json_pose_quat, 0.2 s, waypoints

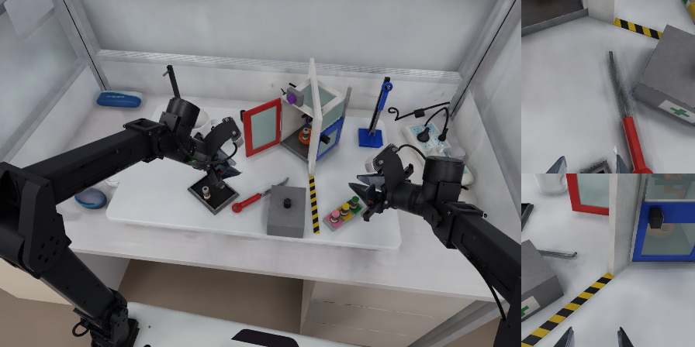R 367 -156 111, 52 73 -43, 81 -58 0, 28. L 367 131 104, 35 -60 -72, -84 -54 4, 30. Camera -110 -37 710, 61 13 -78, 18 -98 -2
{"right": {"position": [0.367, -0.156, 0.111], "rotation": [0.244, -0.752, -0.387, -0.474], "gripper": 0.028}, "left": {"position": [0.367, 0.131, 0.104], "rotation": [0.193, 0.818, -0.437, 0.319], "gripper": 0.030}}

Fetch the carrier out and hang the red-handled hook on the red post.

{"right": {"position": [0.368, -0.155, 0.111], "rotation": [0.242, -0.754, -0.388, -0.471]}, "left": {"position": [0.348, 0.105, 0.072], "rotation": [0.147, 0.855, -0.393, 0.306]}}
